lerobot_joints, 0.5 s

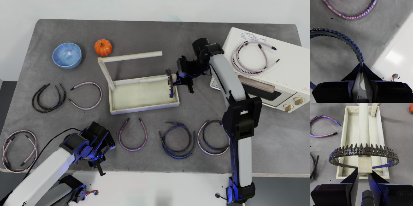R joints 15 135 124 -72 -40 -80, 438 -72 95, -10 64 -76, 99 14 -1, 15. L joints -32 62 40 -66 0 30, 130 226 61, 1 0 -100, -88 -48 -1, 5. Camera 4 0 929, 38 1 -93, 1 -100 -1
{"right_j1.pos": 15.4, "right_j2.pos": 135.3, "right_j3.pos": 124.0, "right_j4.pos": -71.8, "right_j5.pos": -39.6, "right_j6.pos": -80.0, "right_grip.pos": 17, "left_j1.pos": -31.7, "left_j2.pos": 61.6, "left_j3.pos": 39.6, "left_j4.pos": -66.2, "left_j5.pos": -0.4, "left_j6.pos": 29.7, "left_grip.pos": 5}

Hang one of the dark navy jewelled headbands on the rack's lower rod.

{"right_j1.pos": 15.4, "right_j2.pos": 135.3, "right_j3.pos": 124.0, "right_j4.pos": -71.8, "right_j5.pos": -39.6, "right_j6.pos": -80.0, "right_grip.pos": 0, "left_j1.pos": -31.3, "left_j2.pos": 61.0, "left_j3.pos": 42.9, "left_j4.pos": -70.9, "left_j5.pos": -0.3, "left_j6.pos": 30.0, "left_grip.pos": 0}
